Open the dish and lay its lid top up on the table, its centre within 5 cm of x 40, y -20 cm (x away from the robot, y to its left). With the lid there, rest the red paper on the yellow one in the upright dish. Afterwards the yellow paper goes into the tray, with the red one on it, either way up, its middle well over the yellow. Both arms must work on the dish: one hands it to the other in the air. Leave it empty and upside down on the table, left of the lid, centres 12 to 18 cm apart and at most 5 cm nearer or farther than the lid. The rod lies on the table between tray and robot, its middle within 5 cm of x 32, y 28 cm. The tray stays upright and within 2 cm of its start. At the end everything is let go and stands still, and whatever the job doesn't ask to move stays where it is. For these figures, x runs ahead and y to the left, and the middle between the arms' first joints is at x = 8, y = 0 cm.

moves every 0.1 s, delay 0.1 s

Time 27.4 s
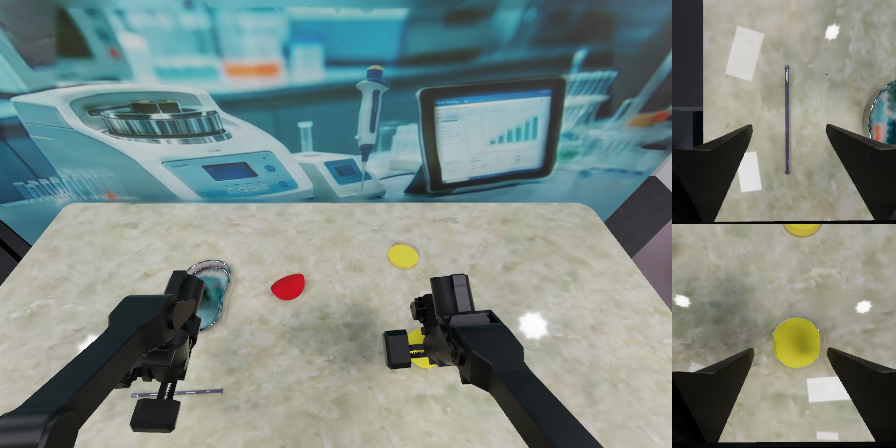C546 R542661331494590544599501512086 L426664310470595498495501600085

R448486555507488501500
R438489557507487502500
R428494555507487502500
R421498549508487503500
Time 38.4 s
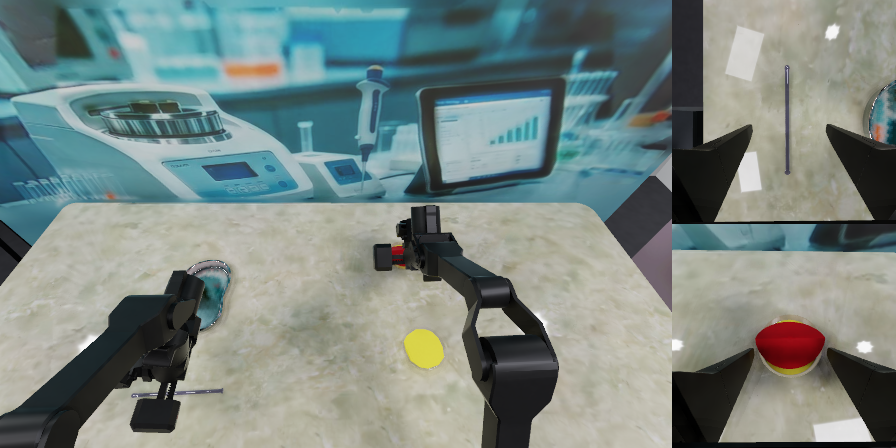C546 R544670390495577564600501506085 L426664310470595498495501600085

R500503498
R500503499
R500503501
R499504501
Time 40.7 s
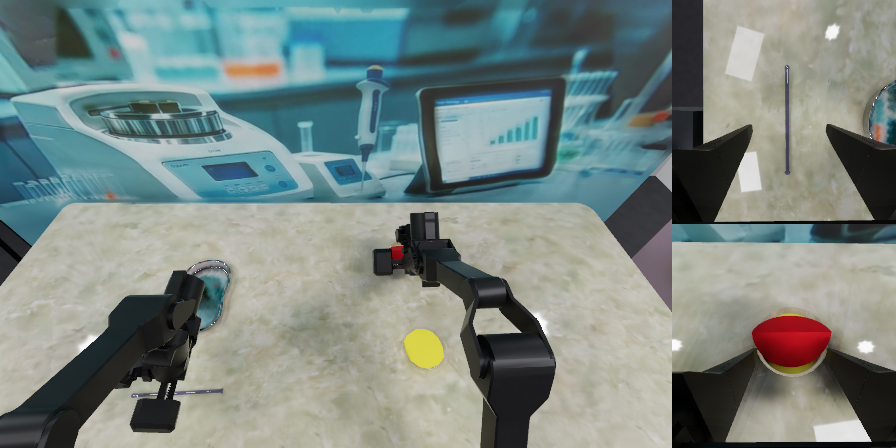C546 R544674390495577564600501506077 L426664310470595498495501600085

R500500500500500500495
R500499500500500500495
R500490500500500500495 L507493503507498498500
R499480500500500500505 L515486506515497496500
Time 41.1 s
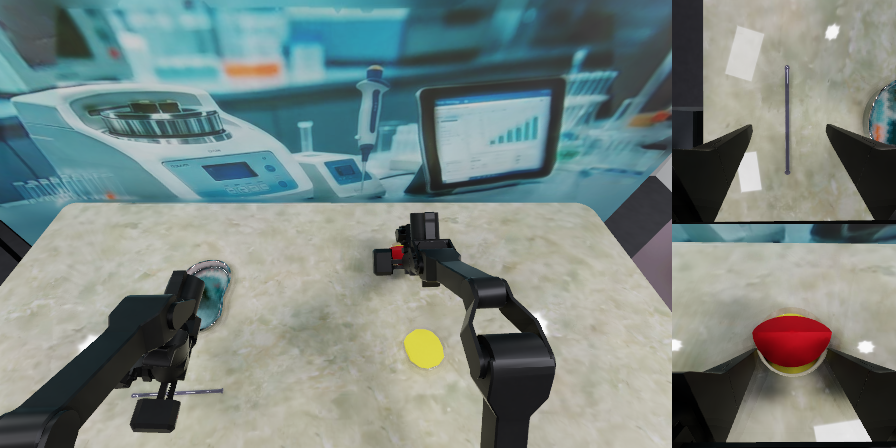C546 R544674390495577564600501506076 L426664310471596499495499600085

R494475495501499501500 L518483509519496495500
R490476490502498502500 L518484508519496494500
R486479486501497502500 L518483508519496493500
R487479486501497502500 L518483507518497492500
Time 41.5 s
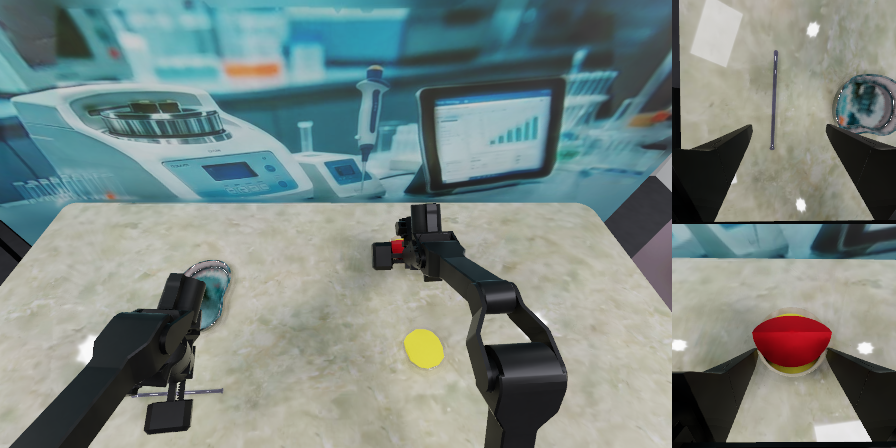C546 R542665388493576565600503507076 L433658313477595521489475596085

R487479485501497502500 L518483507517497491500
R487480486501497503500 L518483508517497491500
R487479486501497503500 L518483509517497490500
R487479486501497503500 L518483508517497489500
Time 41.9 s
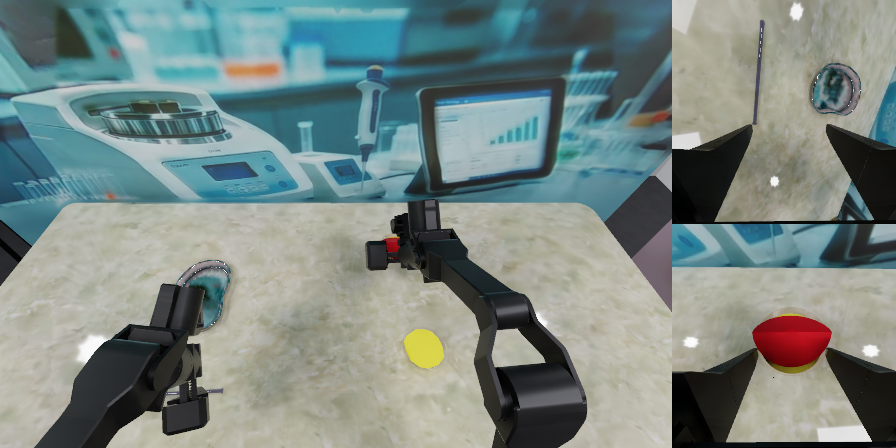C546 R537657382488575565599506511076 L440651317486589543480455587085

R486479485501497503500 L519483508517498488500
R486480485501497503500 L518482507516498488500
R486479486501496502500 L518483507515499488500
R487480486501497502500 L518482508515499487500
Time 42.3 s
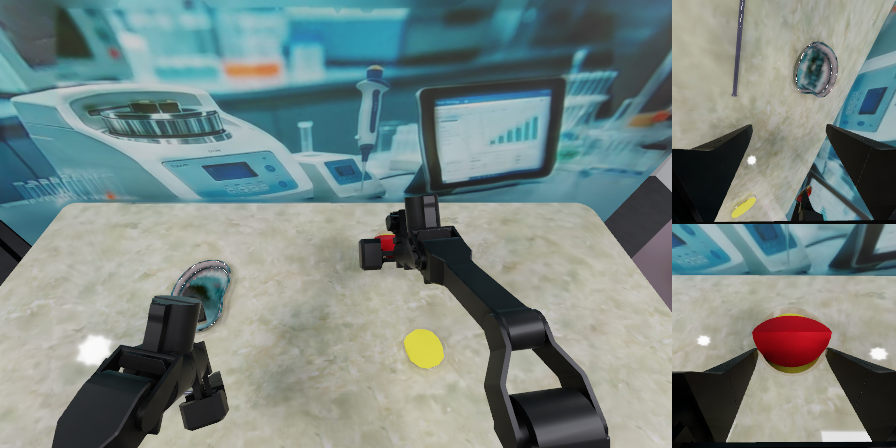C546 R532649377483574565598509515076 L447644320497578562469440574085

R486479485501497503500 L518482508515500486500
R487479485501496503500 L518482507515500486500
R486480486501496502500 L519482507514501486500
R487479486501496502500 L519482507514501485500
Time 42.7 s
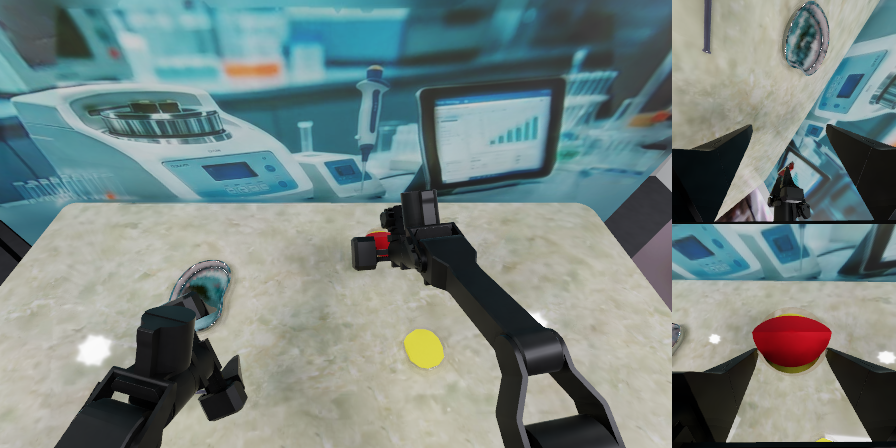C546 R526640371477572565597513520076 L455638323510563577457433561085

R487478486501496503500 L518482508513501485500
R486478486501496503500 L519483507513502485500
R486478486501497503500 L518482507513502484500
R487479485501497502500 L518482506512503484500
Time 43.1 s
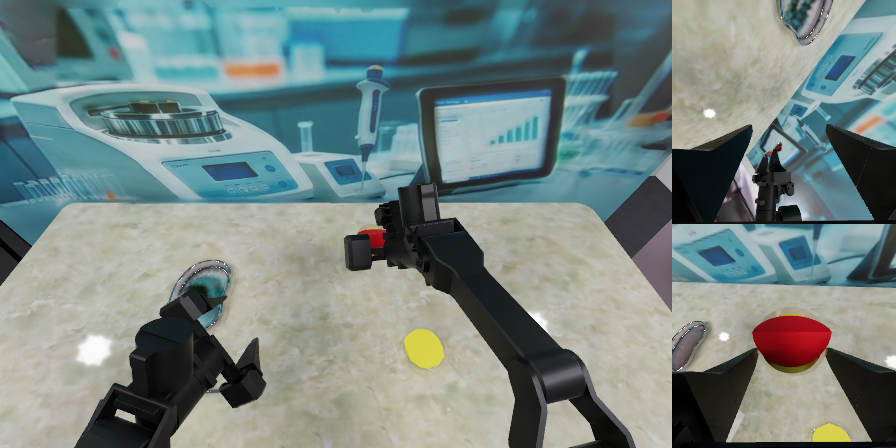C546 R521632366471571565596516525076 L462631327522544587444433549085

R487479486501496503500 L518482506512504484500
R487479486501496503500 L518481507512504484500
R486478485501496503500 L518481507512504484500
R487479485501496502500 L518482506511505484500
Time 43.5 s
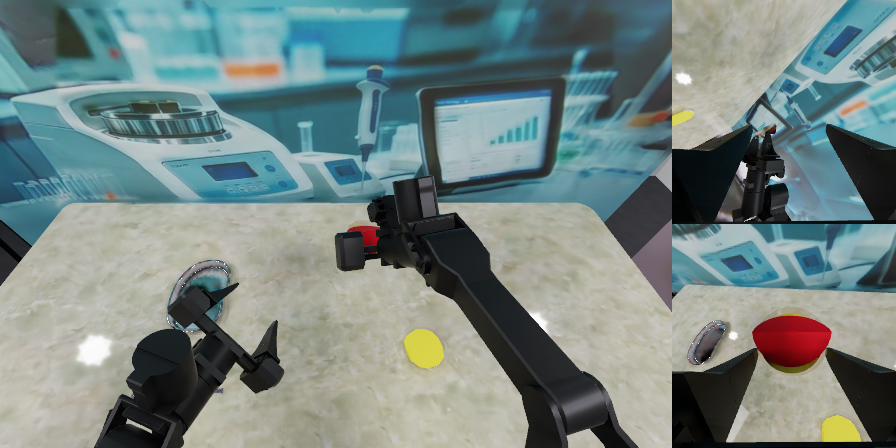C546 R516624361466569564594519530076 L469624330534523591431440540085

R487479485500496502500 L518483506511506485500
R487479486500496503500 L518482506511507485500
R486479485501495503500 L517482507510507485500
R486479485501495503500 L517483506510507485500
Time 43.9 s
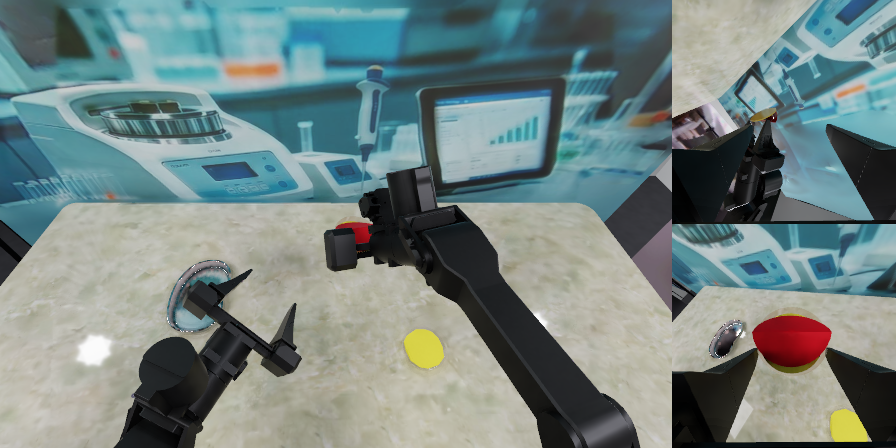C546 R510616355460567562591522535076 L477617333543500590422450538085

R487479485500496503500 L518483506510508485500
R487479485500496503500 L518483506509508485500
R487479485500495502500 L518482506510509485500
R487479486501495502500 L518482505510509486500
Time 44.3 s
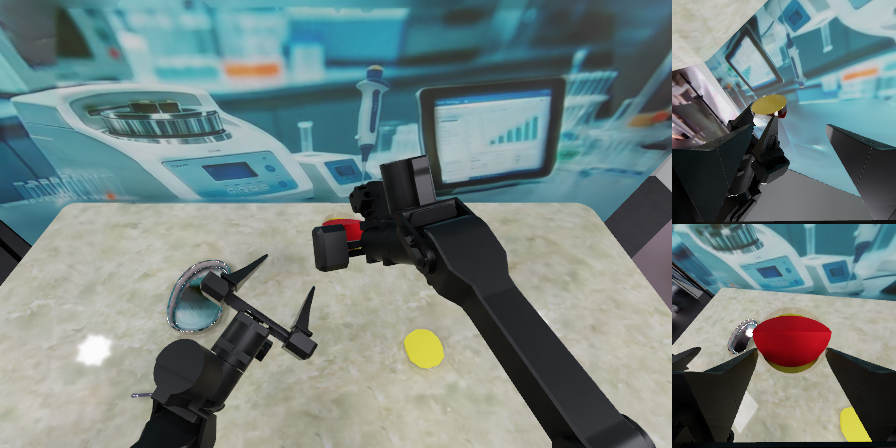C546 R505608349454566560588526540076 L484610336550479584417462540085

R487479485501495503500 L517481505510509486500
R486478485500495503500 L518480505510510486500
R492486490500497502500 L510487503506506492500
R497495497 L504496501502502498500
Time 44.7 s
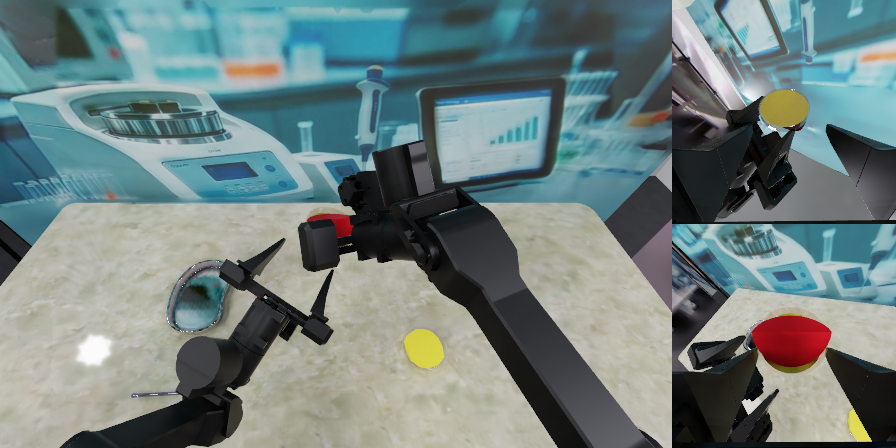C546 R500600344448564557584528546076 L491602338554458573416472546085

hold
hold
hold
hold
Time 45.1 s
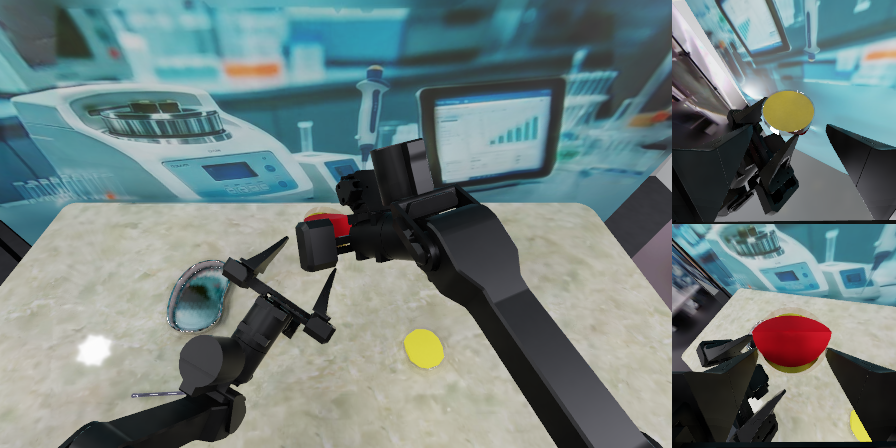C546 R499600344447563556584528547076 L492603338554458573416472547085

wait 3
L501499502
L504498505
L503496507
L504497506
L504497505
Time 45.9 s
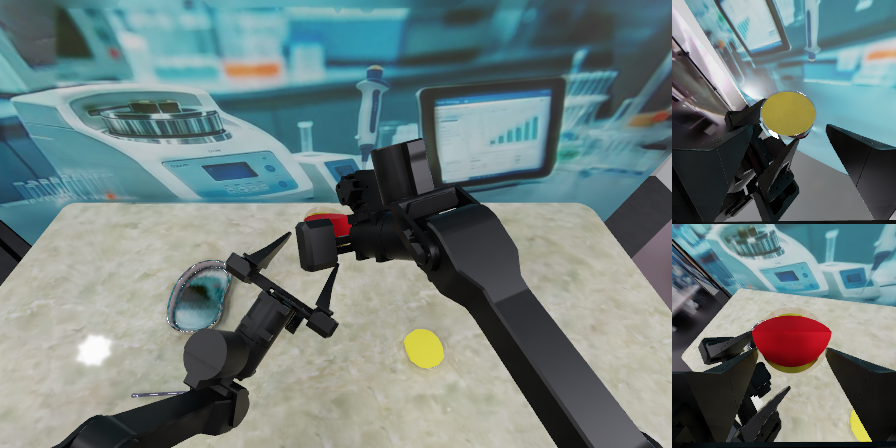C546 R499600344447563556584528547076 L493602340554458573416472547085

L503497504
L502497504
L502498504
L503498503
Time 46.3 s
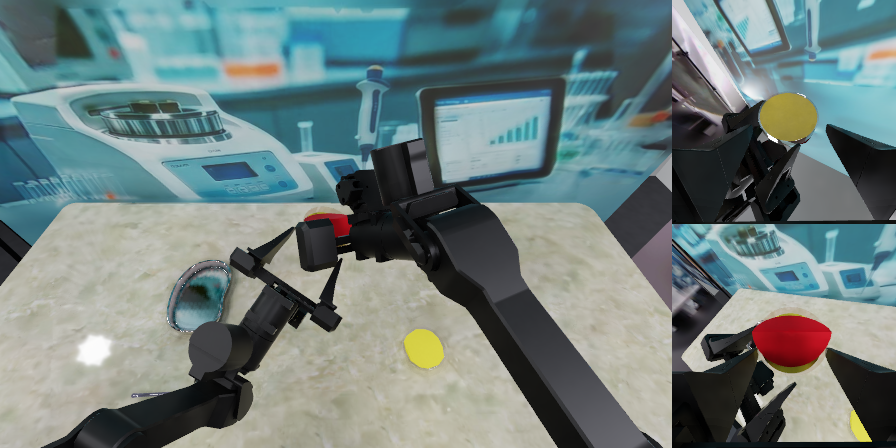C546 R499600344447563556584528547076 L494601342554458573416472547085

L502499502
L502497503
L503495504
L504494505
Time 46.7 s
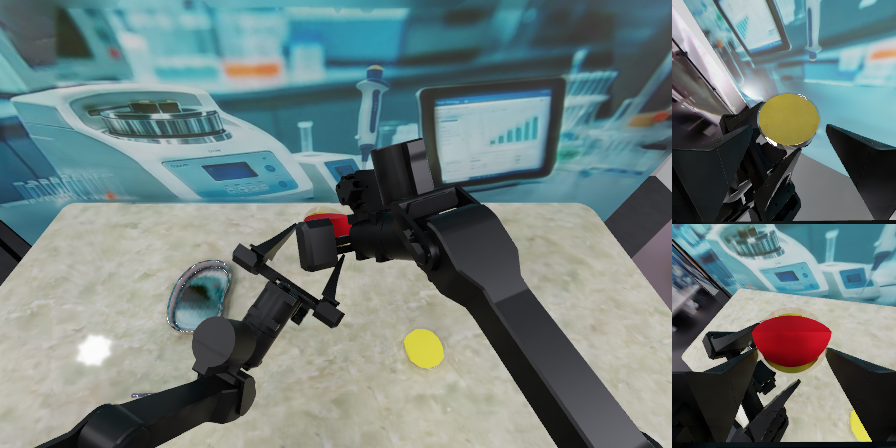C546 R499600344447563556584528547076 L495600343554458573416472547085

L505495505
L503497504
L501498500
hold
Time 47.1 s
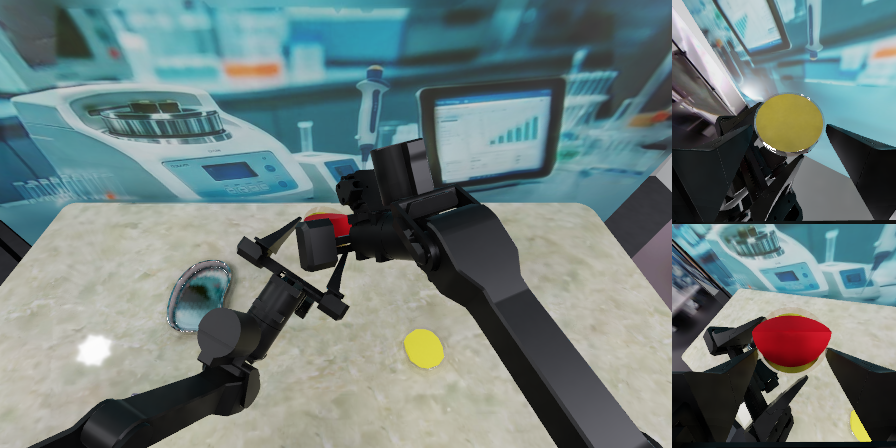C546 R499600344447563556584528547076 L496599345554458573416472547085

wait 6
L500500501500500500494
L500500500501500500494
L500500500501500500489
L500500500500500500489
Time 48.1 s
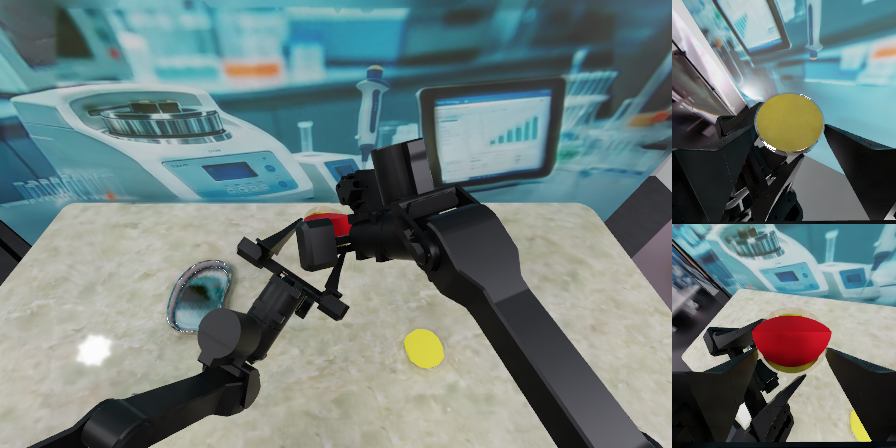C546 R499599344447563556584528547076 L496599345554458573416472546078

L501499500500500500489
L500499500500501500490
L500499500500501500494
L500500500500500500494
